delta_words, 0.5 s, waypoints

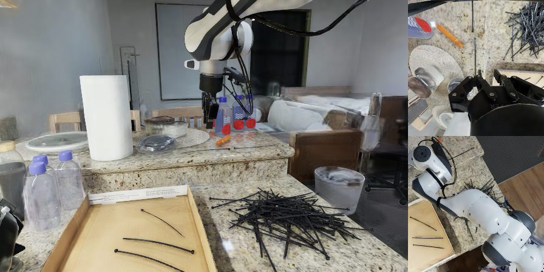R 11 159 806, -8 98 19, 20 20 -96, 40. Camera 399, 0 25 97, 100 1 0

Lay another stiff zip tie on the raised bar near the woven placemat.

R right 11 up 4 near 9 tipaway 1 cw 1 tipright 1 close 1
